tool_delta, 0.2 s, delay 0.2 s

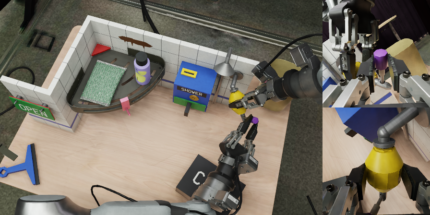R 207 834 411, -54 83 15, 71 35 62, 45. L 238 815 349, 51 -6 86, 76 50 -41, 18. Camera 994, 0 90 43, 100 0 0

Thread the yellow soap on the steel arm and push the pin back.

R500500500500500500455 L486500503500500501482
